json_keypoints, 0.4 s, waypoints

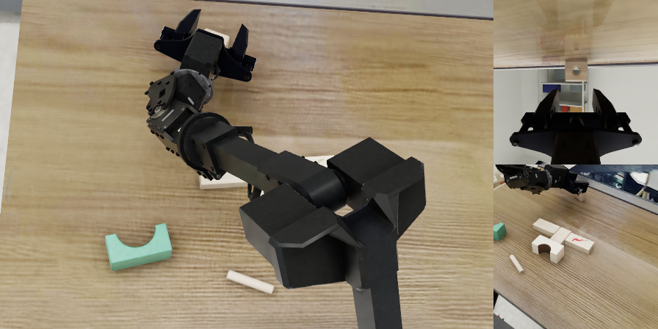R 443 113 53, 88 -33 -34, 35 94 0, 45. Camera -8 212 738, 39 -16 -90, -6 -99 15
{"arm": {"points": [337.0, 152.7, 94.1, 431.1, 82.4, 53.3, 454.2, 143.6, 53.5]}}

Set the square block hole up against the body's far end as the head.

{"arm": {"points": [335.7, 155.7, 65.2, 430.6, 85.7, 25.4, 453.3, 147.4, 25.3]}}
